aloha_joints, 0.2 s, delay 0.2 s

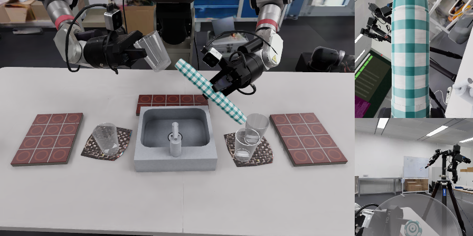R joints -6 -42 32 -102 15 -51 -52, 251 -51 309, 35 89 30, 93 -37 0, 66. L joints 3 26 -17 -95 -26 -37 107, 318 116 221, 73 -68 5, -36 -44 -82, 32. Camera 811 32 600, -72 -1 -69, -2 100 0
[0.051, 0.456, -0.290, -1.661, -0.458, -0.654, 1.874, 0.36, -0.100, -0.727, 0.551, -1.777, 0.257, -0.884, -0.906, 0.75]

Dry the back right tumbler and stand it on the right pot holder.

[0.079, 0.560, -0.349, -1.850, -0.367, -0.530, 1.634, 0.00, -0.123, -0.650, 0.520, -1.861, 0.194, -0.915, -0.901, 0.29]
